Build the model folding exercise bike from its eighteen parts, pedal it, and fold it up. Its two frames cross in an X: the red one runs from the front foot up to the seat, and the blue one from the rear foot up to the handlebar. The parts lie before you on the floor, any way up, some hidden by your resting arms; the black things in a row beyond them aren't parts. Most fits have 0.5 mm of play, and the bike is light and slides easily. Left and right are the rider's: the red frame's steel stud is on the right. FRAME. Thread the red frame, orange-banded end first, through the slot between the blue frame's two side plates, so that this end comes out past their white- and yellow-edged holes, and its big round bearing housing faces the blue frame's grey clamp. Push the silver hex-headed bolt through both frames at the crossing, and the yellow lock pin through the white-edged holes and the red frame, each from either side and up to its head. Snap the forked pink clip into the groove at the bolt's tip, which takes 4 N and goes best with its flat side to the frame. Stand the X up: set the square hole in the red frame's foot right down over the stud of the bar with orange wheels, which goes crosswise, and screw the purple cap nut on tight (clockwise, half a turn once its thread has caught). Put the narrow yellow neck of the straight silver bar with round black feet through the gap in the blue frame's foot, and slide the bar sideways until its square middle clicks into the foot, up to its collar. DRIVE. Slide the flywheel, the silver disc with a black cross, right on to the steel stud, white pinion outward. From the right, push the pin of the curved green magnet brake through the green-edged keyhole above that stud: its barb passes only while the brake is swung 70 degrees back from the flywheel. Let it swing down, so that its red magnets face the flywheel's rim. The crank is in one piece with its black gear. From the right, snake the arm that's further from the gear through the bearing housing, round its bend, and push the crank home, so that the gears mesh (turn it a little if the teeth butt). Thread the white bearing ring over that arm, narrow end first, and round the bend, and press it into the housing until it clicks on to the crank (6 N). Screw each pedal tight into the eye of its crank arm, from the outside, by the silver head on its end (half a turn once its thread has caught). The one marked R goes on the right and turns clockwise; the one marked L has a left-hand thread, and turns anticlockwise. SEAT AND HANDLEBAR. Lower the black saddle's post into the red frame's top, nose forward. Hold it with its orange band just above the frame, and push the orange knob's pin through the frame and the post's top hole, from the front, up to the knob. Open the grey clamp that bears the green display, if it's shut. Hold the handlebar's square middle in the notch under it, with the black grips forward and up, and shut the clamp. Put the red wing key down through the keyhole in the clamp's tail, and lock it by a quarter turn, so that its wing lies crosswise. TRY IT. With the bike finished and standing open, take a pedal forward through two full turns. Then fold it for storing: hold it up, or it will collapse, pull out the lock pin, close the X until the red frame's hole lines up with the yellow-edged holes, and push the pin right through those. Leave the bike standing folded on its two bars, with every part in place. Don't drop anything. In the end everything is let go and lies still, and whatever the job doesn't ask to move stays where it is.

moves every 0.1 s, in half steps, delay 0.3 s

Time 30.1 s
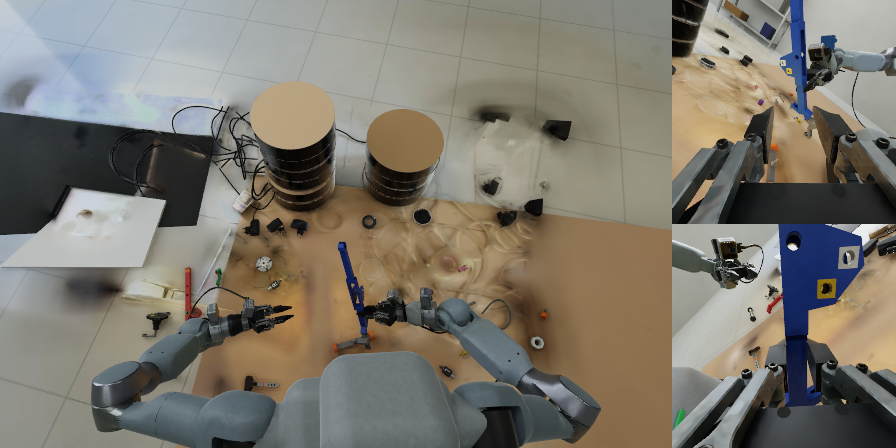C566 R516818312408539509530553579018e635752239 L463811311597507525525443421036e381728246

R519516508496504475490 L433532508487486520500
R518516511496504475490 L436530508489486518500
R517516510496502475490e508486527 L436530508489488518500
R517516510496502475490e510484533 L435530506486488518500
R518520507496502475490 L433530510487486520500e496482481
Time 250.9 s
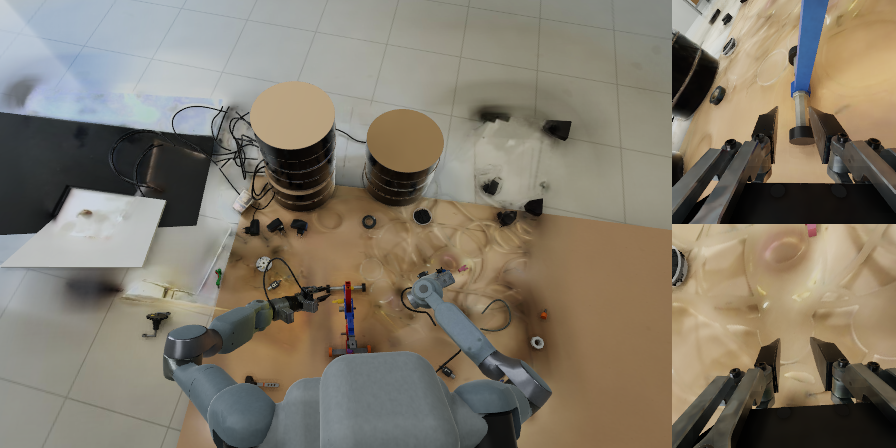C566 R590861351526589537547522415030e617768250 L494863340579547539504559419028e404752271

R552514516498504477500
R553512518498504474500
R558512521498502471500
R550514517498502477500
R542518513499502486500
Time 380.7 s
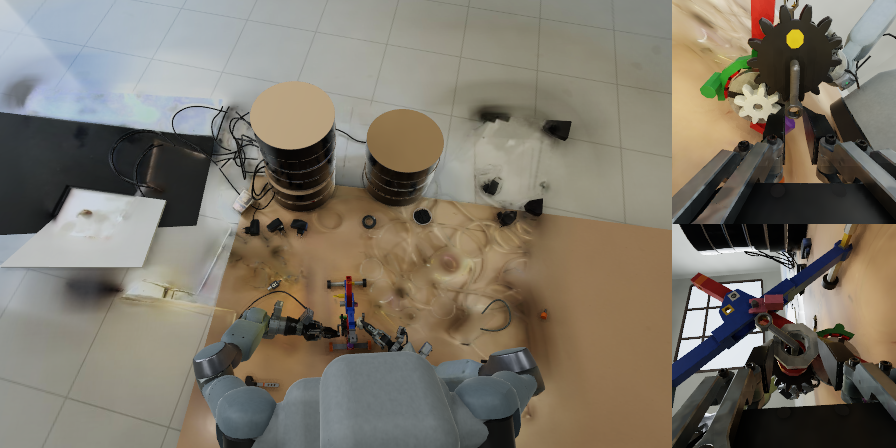C566 R520850309423506564504600495042e618765261 L503858298598515487502430429016e420769261

R493498500
R493498500
R494498502
R496498501
R496498501
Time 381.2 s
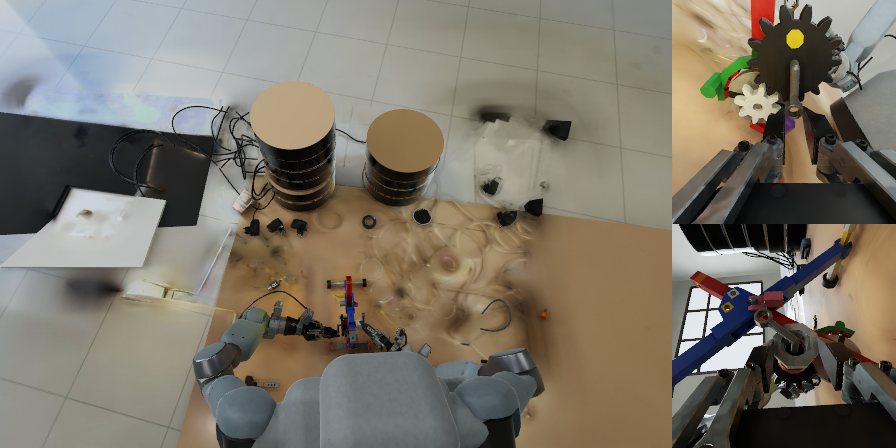C566 R519850309424506565504600495042e618765260 L503858298598515487502430429016e420769261

R496498501
R496498501
R496498501
hold
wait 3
R497500502
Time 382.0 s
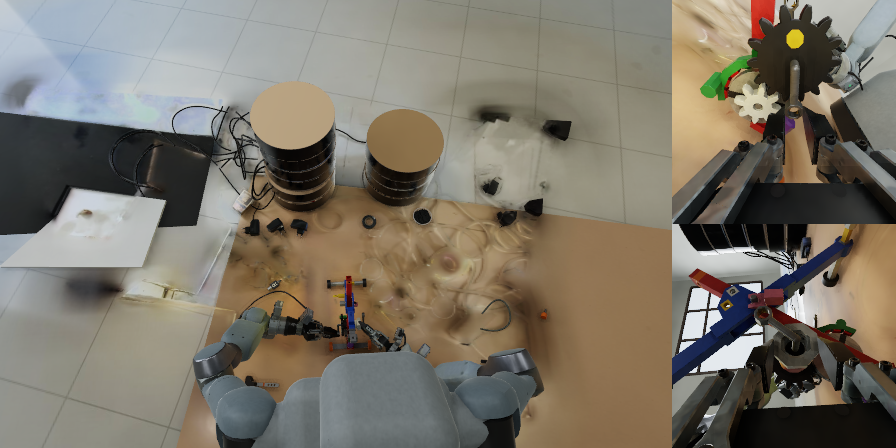C566 R519850309424506565504600495042e617765261 L503858299598515487502430429016e420769261

R491500502
R486498501
R484496499
R490496500
R489496498 L504498499
R485494496500498503490 L507496500
R484494495 L509496498
R486494495 L509496498e501496512
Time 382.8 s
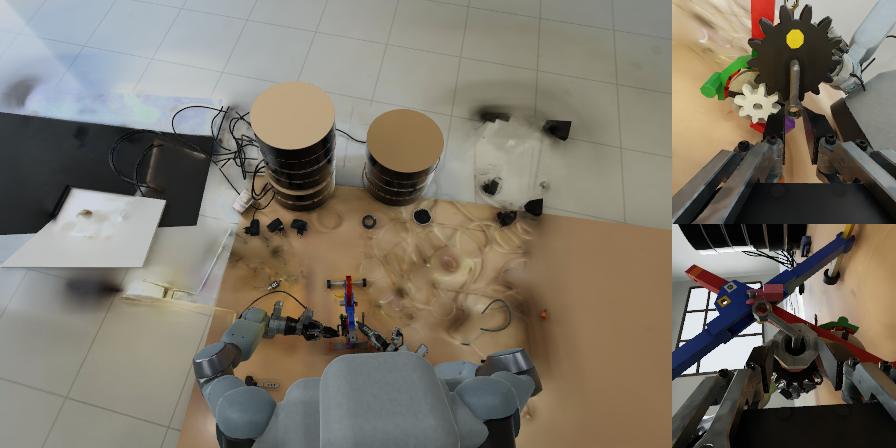C566 R517850309424506565504600495042e617766261 L503858299598515488502430429016e420769261

R489494496 L508498497e503498510
R492496496 L505498496
R492496496 L504498499
R492496496 L504498499
R493496498 L504498499
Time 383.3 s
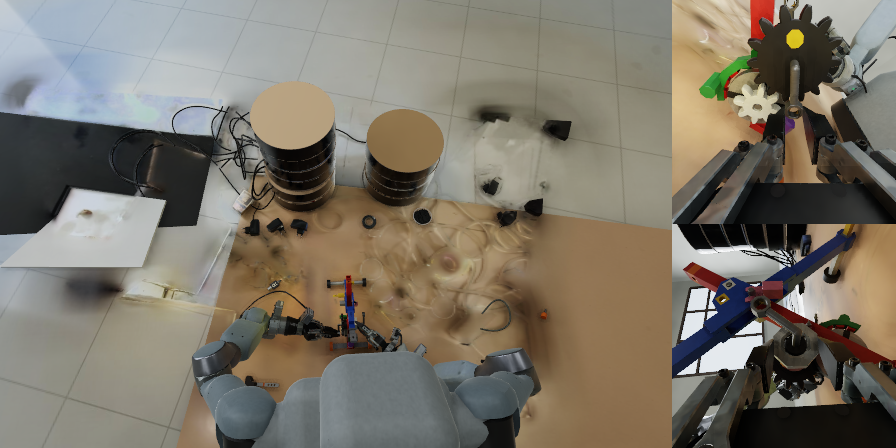C566 R515850309424506565504600495042e616766261 L503858299598516488503430429016e419768262

R493496498 L506498498
R493496498 L506498498
R495496496 L506498498
R495496496 L504498499
R495496496 L504498499
R495496496 L504498499
R495496496 L504498499
R495496496 L504498499
R495496496 L504498499
R495496496 L504498499
R496496498 L504498499
R496496498 L504498499
R496498498 L504498499
R496498498 L504498499
R496496498 L504498499
R496496498 L504498499
R500500500 L500500500
R505502504502502499490 L494502499
R511504504 L490506500501500502490
R511504504 L492506499
R511504504 L492504499
R509502506 L492502499
R509502506 L492502499
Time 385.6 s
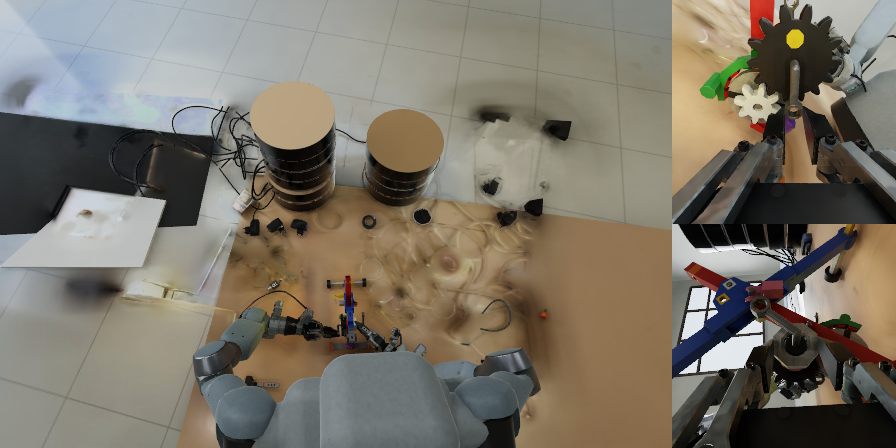C566 R515850309424506565504600495042e616766261 L503858299598516487502430428016e420768262

R509504506 L492504499
R509504506 L492504499
R509502506 L492504499
R511502504 L492502499
R511504504 L493504500
R511504504 L494504499
R509502506 L492504499
R509502506 L493502500
R511502504 L493502500
R511502504 L494504499
R509502506500502497514 L493504498
R509502506500502497513 L492504499
R511502504502502499511 L493504500
R514508505 L493502500
R514510505 L494502499
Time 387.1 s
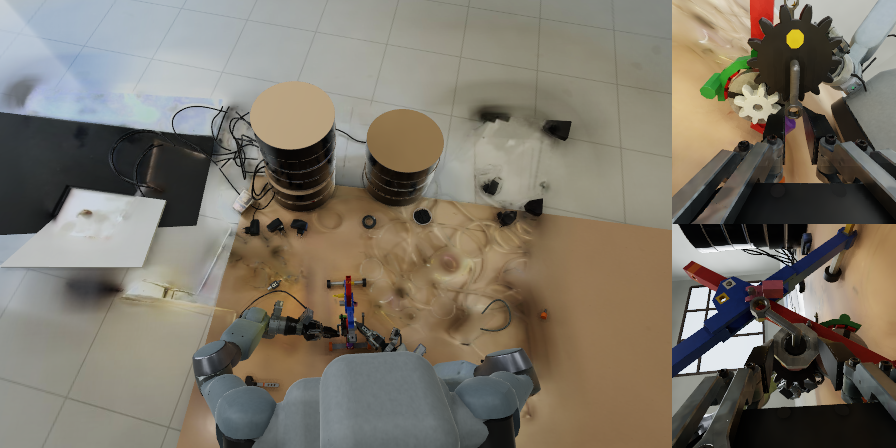C566 R515849309424506565504600496046e616767261 L503858299598516487502431428016e420768262

R514510505 L494502499
R514510505 L492504499
R514510505 L492504499
R514510505 L492502499
R512508503 L494502499
R508504501 L494502499
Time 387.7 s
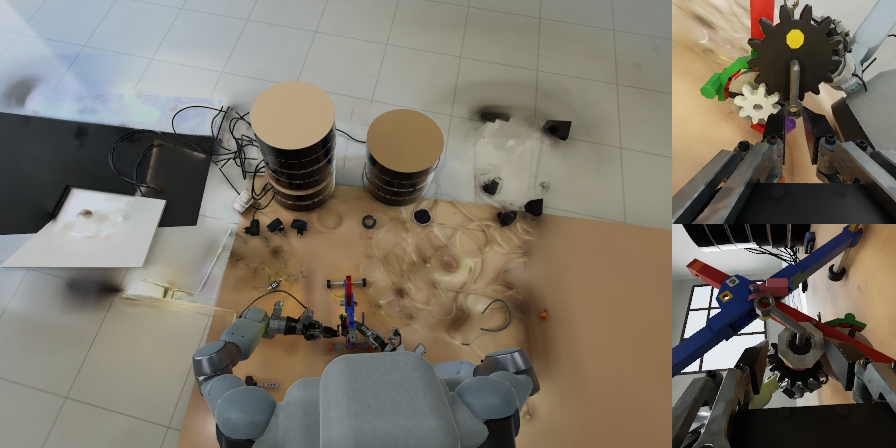C566 R515849309424505565503600496053e616767261 L503858299598516488502431428016e420768262

R506502501 L493504498
R504502502 L492504499
R504502502 L492502499
R504502502 L493502498
R504502502 L494504499
R504502502 L494504499
R504502502 L493502498
R504502502 L493502498
R503500500 L494502499
L492504499
L492504499
L493504498
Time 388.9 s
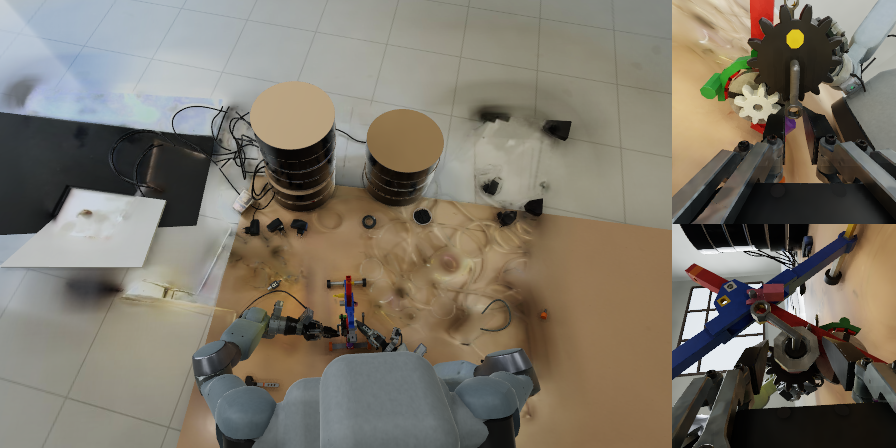C566 R516850309424505565504600496053e616767261 L503858299598516488502431428016e419768262

L494502499
L494502499
L494502499
L494504499
L492504499
L493502498
L494502499
L494502499
R500500500500500500460 L494502499
R500500500500500500460 L494504499
R500502500500500500460 L494504499
R500500500500500500460 L494502499
R500500500500500500460 L494502499
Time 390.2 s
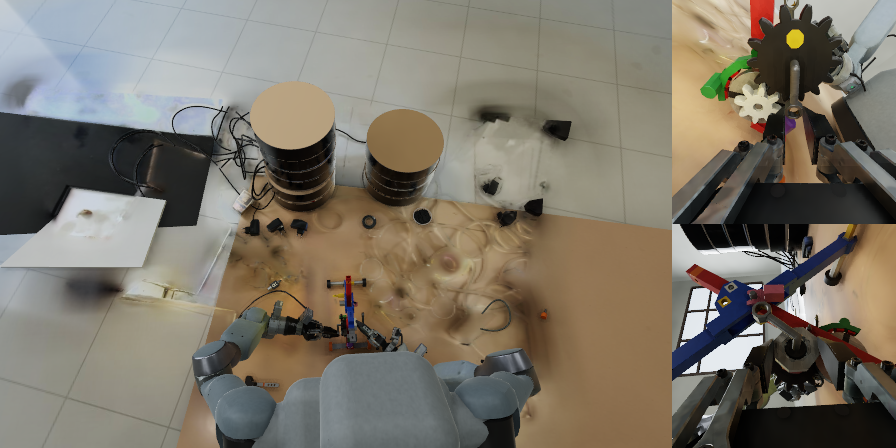C566 R516850309425506565504600496042e616766261 L503858299598516488502431428016e419768262

R500500500500500500460 L494502499
R499498498 L500500500
R496498498 L504498499499500498490
R496498498 L504498499
R493498498500498503490 L507496500
R492496496 L513494500
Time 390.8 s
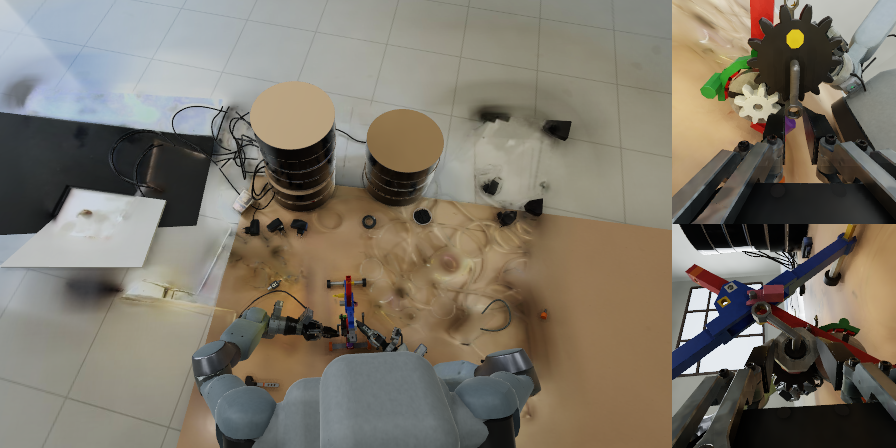C566 R516850309425506566504600496041e616766261 L503858299598516488502431428016e419768262

R492496496 L517492500500500497490
R488496494 L520490500501500494490
R488496494 L517490500
R488496494 L517490500e505498514
R488496494 L517490500e505498514
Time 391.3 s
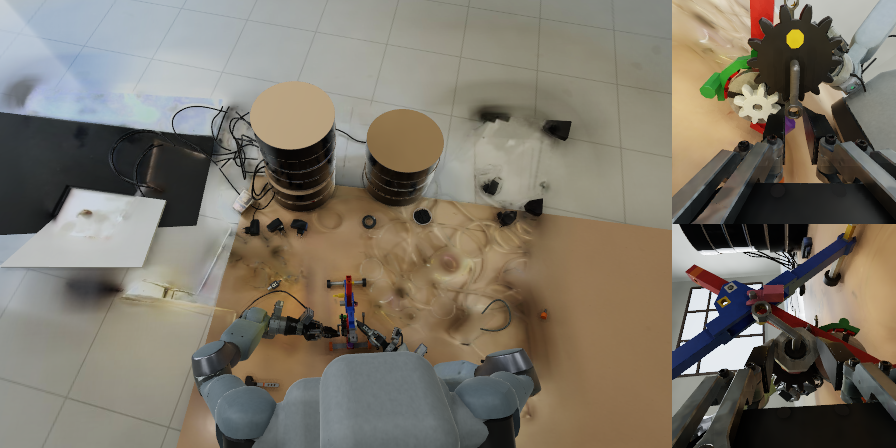C566 R516850309425506566504600496041e616766261 L503858299598516488503430428016e419768262

R488496494 L514492499
R488496494 L514490499
R487496492 L514490499
R487496492 L514490499
R488496494 L514490499
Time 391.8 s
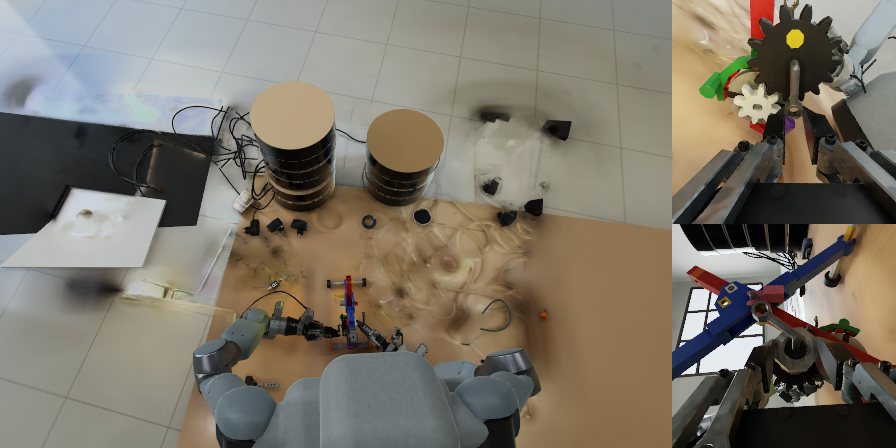C566 R517850310425506566504600496041e616766261 L504858299598516488503430429016e419768263

R488496494 L514490499
R487496492 L514490499
R487496492 L514490499
R488496494 L514490499
R488496494 L514490499
R487496492 L514490499
R487496492 L514490499
R489496496 L507494500
R492498496 L502498499500502500490
R492498496 L500498500
R495500496 L497498500
R497500500500500500490 L492502499
R500500500 L489504498500500503490
R501502502 L490504500
R504502502 L490504500
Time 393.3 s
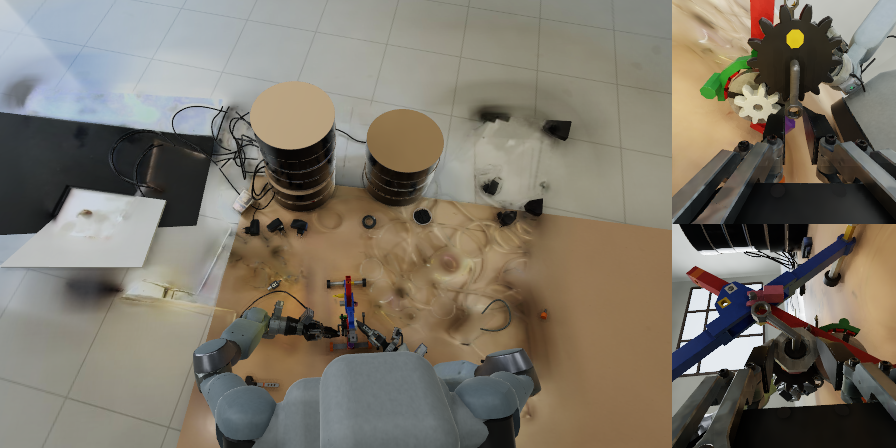C566 R516850309425506565504600496042e616766261 L503858299598515488502430428016e419768264

R504502502 L490504500
R504502502 L490504500
R504502502 L490504500
R504502502 L490504500
R502502503 L490504500
